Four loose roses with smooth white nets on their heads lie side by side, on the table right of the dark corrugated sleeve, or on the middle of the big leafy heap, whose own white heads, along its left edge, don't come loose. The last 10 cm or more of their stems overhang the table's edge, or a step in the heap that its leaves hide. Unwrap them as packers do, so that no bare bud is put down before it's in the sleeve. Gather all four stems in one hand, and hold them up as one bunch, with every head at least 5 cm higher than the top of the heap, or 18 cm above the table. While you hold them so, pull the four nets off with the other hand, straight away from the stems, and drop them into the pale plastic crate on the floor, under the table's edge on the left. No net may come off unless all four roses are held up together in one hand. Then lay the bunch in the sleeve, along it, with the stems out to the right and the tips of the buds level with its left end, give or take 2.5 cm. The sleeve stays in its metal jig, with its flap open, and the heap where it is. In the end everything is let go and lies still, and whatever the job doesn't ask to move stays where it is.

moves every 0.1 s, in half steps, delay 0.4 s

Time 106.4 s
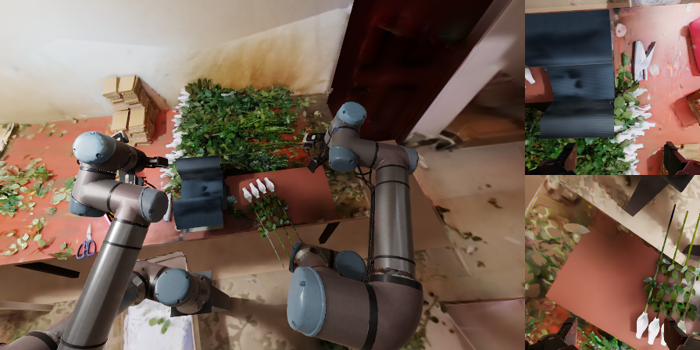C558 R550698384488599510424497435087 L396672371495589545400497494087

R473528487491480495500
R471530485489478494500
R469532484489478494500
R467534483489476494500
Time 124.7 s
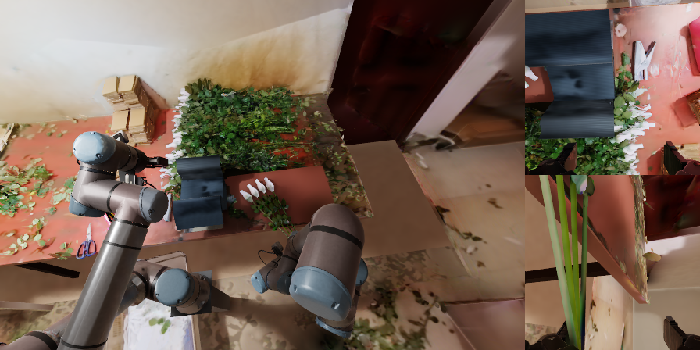C558 R549768326574537556537408511087 L396672371495589545400497494087

R507500504
R507500504
R507502504
R505502504
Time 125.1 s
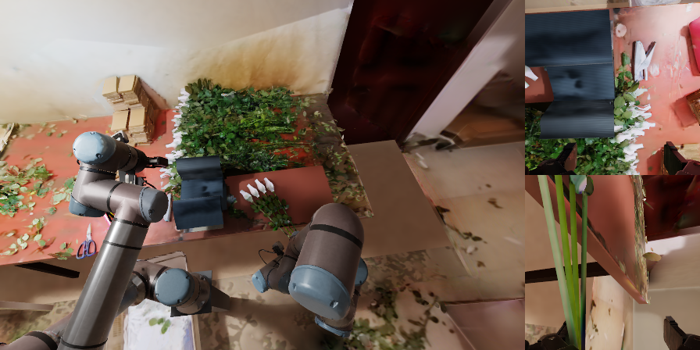C558 R550768327574537556537408511087 L396672371495589545400497494087

R503502503
hold
hold
hold
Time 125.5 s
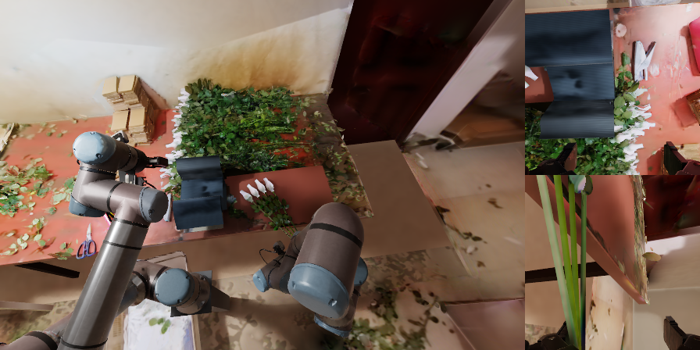C558 R551768328574537556537408511087 L396672371495589545400497494087

hold
hold
R501496498504502493460
R499492497511502485460
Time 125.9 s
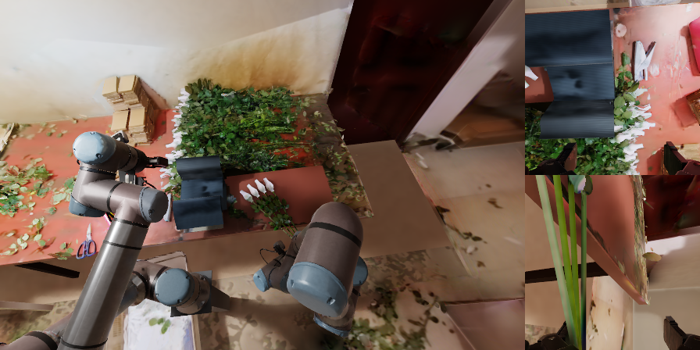C558 R551768328574537556537408511087 L396672371495589545400497494087

R499492497511502485460
R498492499508502488490
R498494499504500493460
R498496499503500497460
